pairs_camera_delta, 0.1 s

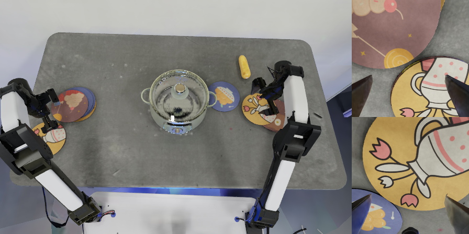R 352 -61 1000, -23 35 91, 25 92 -29, 88. L -516 8 947, 0 34 94, 53 80 -29, 88. Camera 944, 3 -39 -92

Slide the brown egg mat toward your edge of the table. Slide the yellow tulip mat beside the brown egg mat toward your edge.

R: position x=+4 y=-4 z=-8 rotation rx=-4.8 ry=+9.5 rz=+25.1 | L: position x=+3 y=-1 z=-1 rotation rx=+0.4 ry=+9.1 rz=+24.1
